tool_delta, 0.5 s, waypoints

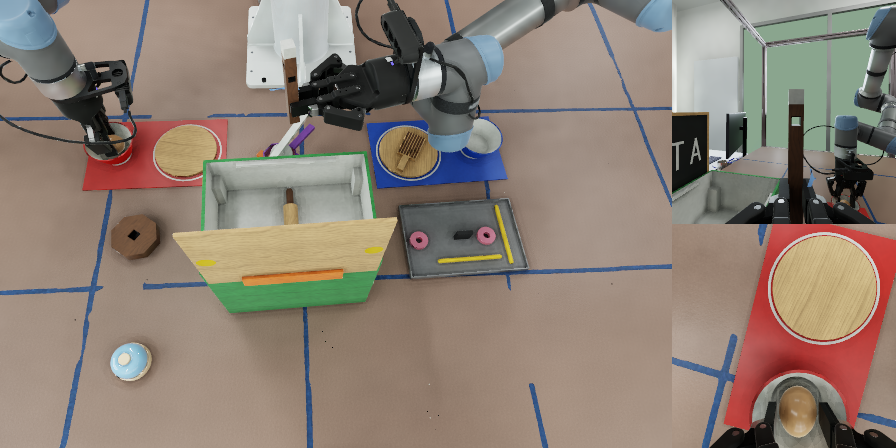R -432 763 523, -1 100 0, 31 0 -95, 47. L -35 512 429, -95 0 -31, -31 0 95, 16. Camera 810, 4 91 41, 100 -4 0

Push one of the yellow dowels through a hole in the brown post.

R531530350500500500491 L500500500500500500484
